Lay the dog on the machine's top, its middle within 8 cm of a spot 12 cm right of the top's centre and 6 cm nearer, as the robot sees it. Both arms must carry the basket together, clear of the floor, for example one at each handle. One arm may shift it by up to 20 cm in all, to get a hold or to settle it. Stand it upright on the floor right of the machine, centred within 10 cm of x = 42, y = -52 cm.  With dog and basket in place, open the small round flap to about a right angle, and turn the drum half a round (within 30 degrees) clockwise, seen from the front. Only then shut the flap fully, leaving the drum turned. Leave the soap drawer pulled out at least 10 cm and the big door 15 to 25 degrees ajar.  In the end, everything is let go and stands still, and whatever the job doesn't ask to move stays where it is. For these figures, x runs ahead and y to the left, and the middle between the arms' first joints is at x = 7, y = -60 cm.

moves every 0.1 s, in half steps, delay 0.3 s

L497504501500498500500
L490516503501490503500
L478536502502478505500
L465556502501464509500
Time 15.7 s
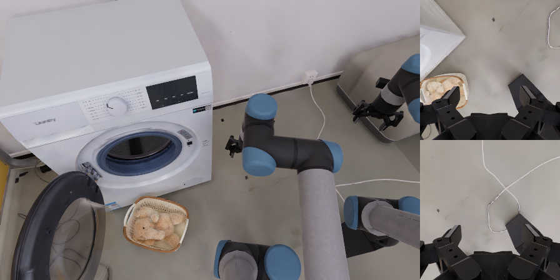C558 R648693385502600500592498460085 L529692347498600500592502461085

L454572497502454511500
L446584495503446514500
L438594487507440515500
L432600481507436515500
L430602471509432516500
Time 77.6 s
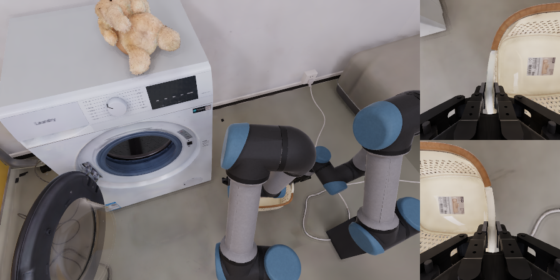C558 R602795369486599499599514506010 L530795364504600500600496507011

R506512502 L503508503
R504510501 L501508503
R504508501 L501506503
R504508501 L502506501
R504508501 L501504503
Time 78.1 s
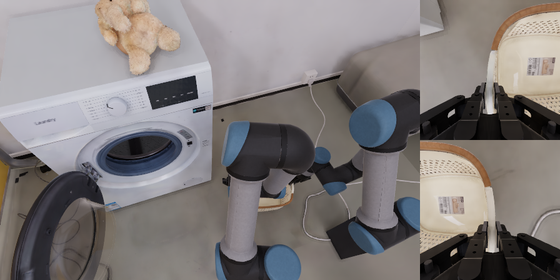C558 R602797369486599499599514506010 L530797365504600500600496507011

R504508501 L501504503
R502508501 L501504503
R504508501 L502506501
R504508501 L501506503
R504508501 L501504503
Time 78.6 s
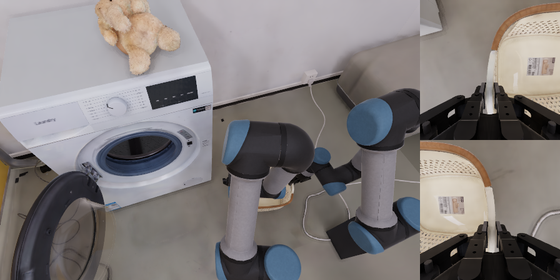C558 R603799370486599499599514506010 L531799365504600500600496507011

R502508501 L501504503
R502508501 L500504500
R504508501 L502506501
R504508501 L501506503
R504506501 L501504503
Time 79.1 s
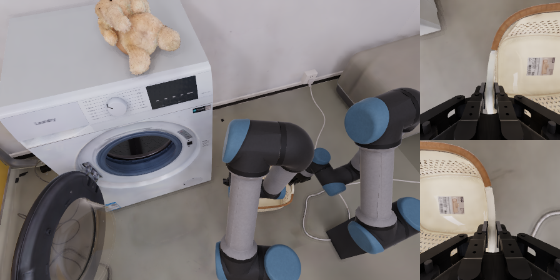C558 R603800370486599499599514506010 L531800365504600500600496507011

R502504501
hold
hold
hold
hold
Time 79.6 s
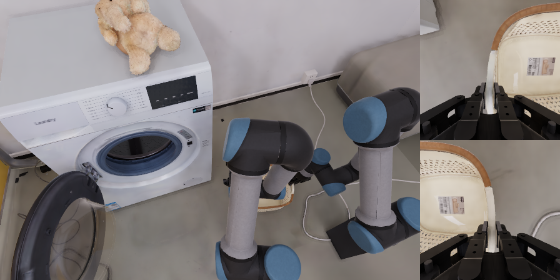C558 R603801370486599499599514506010 L532801365504600500600496507011

R500502500500498500528 L498500499502500501527
R500502500500498500528 L498500499502500501527
R500500500500500500528 L498500499499500502527
R500500500500500500518 L500500500499500502518
R500500500500500500507 L500500500500500500506
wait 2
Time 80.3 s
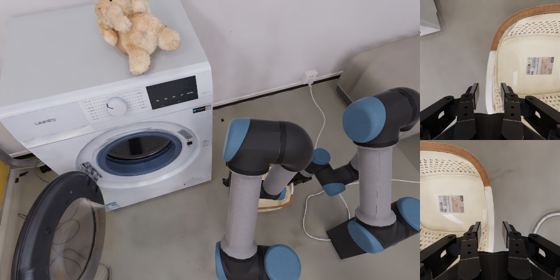C558 R604801370486599499599514507035 L531801365503600500600497507035

hold
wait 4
R502492501 L500492500
R502482501 L500482500
R504472501 L500472500
R504468501 L500468500
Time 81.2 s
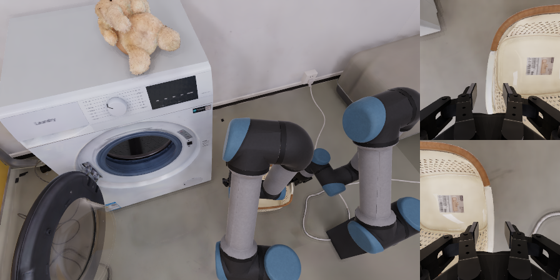C558 R604801370487599499599514507038 L531801365504600501600496507038

R504466500 L500466500
R503472499 L500472500
R503472499500500500507 L498472499500500500507
R504472501500500500507 L498470499500500500507
R504466501500500500507 L497464501500500500506
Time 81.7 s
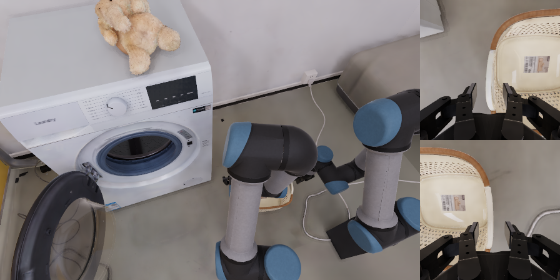C558 R605795370487599499599513507038 L531795365503600500600497507038

R504474501 L497470501
R504472500502500501506 L497470501500500500506
R504472500502500501506 L497470501500500500506
R504466500499500502506 L497464501502500501505
R504474501 L497472501
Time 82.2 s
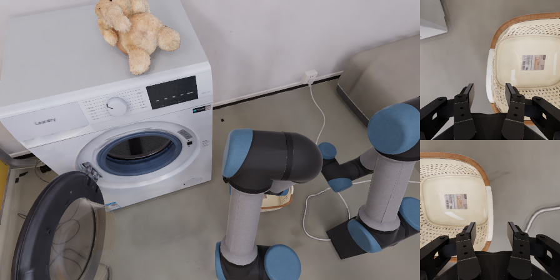C558 R605789370487599499599513507045 L531789365503600500600497507045

R502484501 L499482502
R500494500 L499494502
hold
hold
hold
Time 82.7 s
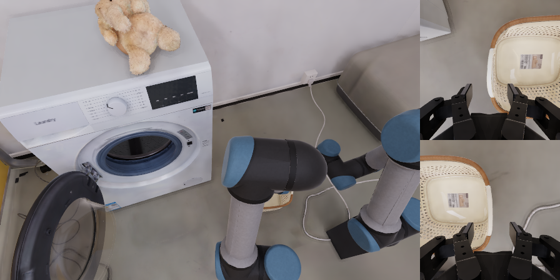C558 R606784370486599498599514506051 L531784365503600500600497507051

L497498501
L489504500504496500500
L477508498510492502500
L466514494516488502500
L457516490519486505500
L448514485522484504500
L442510478525482507500
L440502471528480506500
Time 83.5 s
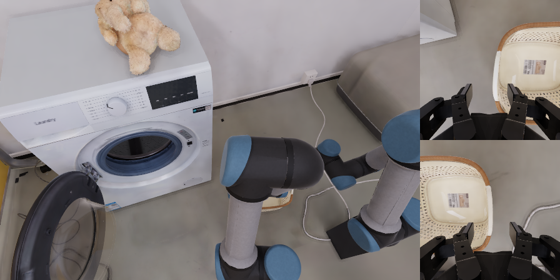C558 R606783370486599499599514506051 L527785365502600508599497512051

L440496467528478506500
L441488465528478506500
L444482462525478507500
L449476459523480507500
L455474461521482506500
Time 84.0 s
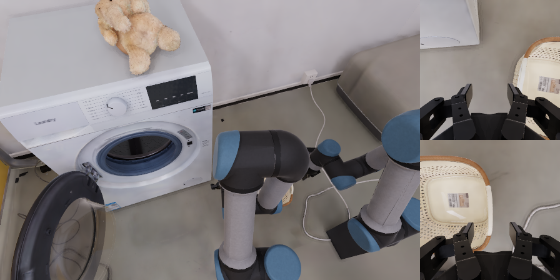C558 R606783370486599499599514506051 L514785360495596528597498525051

L463474467518486505500
L474480473513488505500
L484486481507492503500
L492496488
L498500495
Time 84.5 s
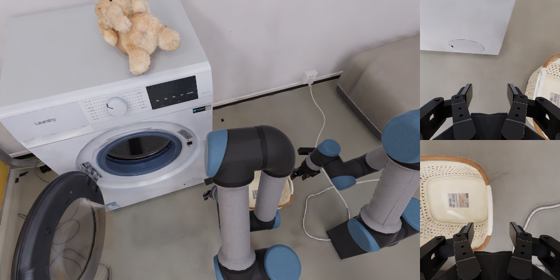C558 R606783370486599499599514507051 L504779352485589543592497538051

hold
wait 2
L493510508500502500500
L475534533503506499500
L444570564506514500500
L411606582510520502500
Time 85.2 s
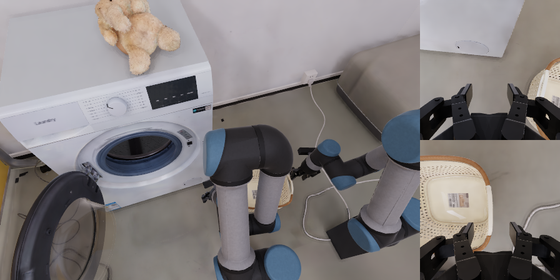C558 R606783370486599499599514507051 L502778351483588545591497540051

L385630578513524505500
L370642560516522508500
L371640535517520511500
L391620512515516512500
L428580498510512508500
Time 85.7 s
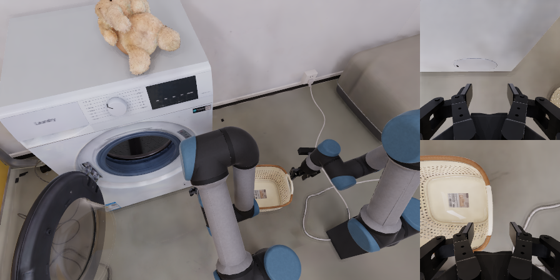C558 R606783370486599499599514507051 L485798365488584552596496528051

L467536496505506504500
L490508498
hold
hold
hold
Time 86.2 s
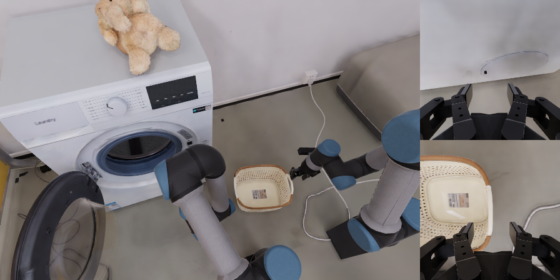C558 R606783370486599499599514507051 L467818368489579561598500518051

hold
L501502503
L502504505
L503506510
L505506510
L505506510
L505506508
L503506508
L504506506
L504504506
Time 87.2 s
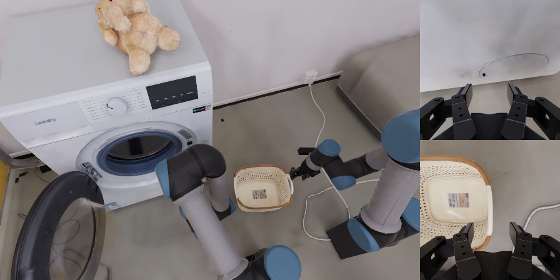C558 R606783370486599499599514507051 L468819369489579561598500518051

L504504506
L504504506
L502504505
L504504506
L503504508
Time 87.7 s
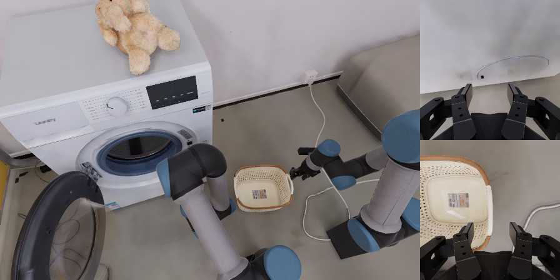C558 R606783370486599499599514507051 L468819371489579561598500518051

L503504508
L502504505
L502504505
L502502505
L502502507
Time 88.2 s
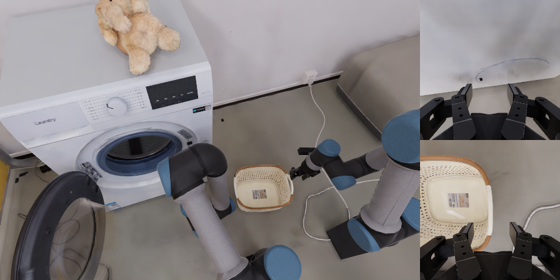C558 R606783370486599499599514507051 L468820372489578561598500518051

L502500507
L502500507
L503500503
hold
hold
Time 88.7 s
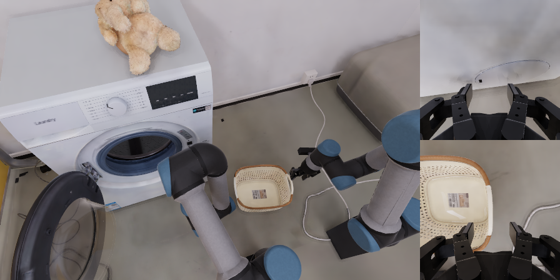C558 R606783370486599499599514507051 L468820372489579561598500518051

hold
L501500503
L504500501
L506500502
L509500504
L509500504
L511500504
L510500502
L511500500
L510500495
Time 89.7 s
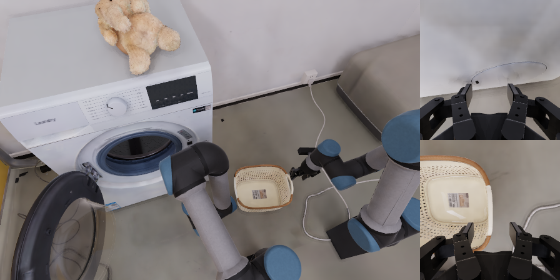C558 R606783370486599498599514507051 L469820373488579560598500519051

L511500493
L512500492
L514500490
L516500487
L517500483501504498500
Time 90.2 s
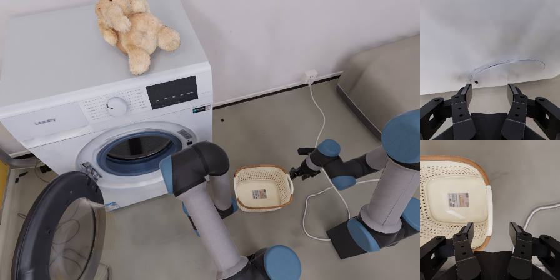C558 R606783370486599498599514507051 L470820372488579560598501519051

L518500481501506498500
L519500479501506498500
L520500480501506498500
L523500479501506498500
L523500479501508498500
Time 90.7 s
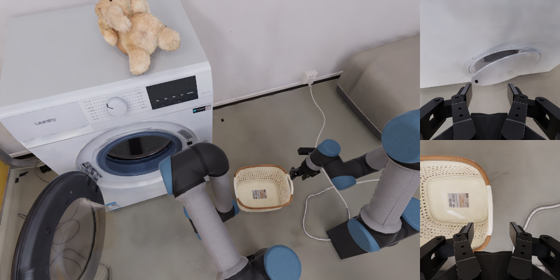C558 R606783370486599498599514507051 L472820368488579560598501518051

L526500478501508498500
L527500478501508498500
L529500479501508498500
L529500479501508498500
L530500482501508498500
